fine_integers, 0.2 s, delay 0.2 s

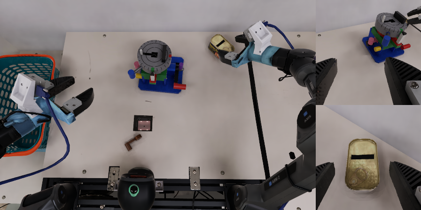R 527 -289 73, 62 50 -60, 63 -77 1, 81. L 309 202 194, 71 -55 -44, -53 -83 19, 68. Camera 109 -27 685, 29 1 -96, 1 -100 -1
52711,-28918,7300,-24236,-8733,-12152,8065,30886,20174,19435,22835,-5232,13286,6838

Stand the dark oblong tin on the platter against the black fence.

54363,-27781,6171,-24142,-8297,-12048,8156,30883,20192,19432,22841,-5237,13296,6859
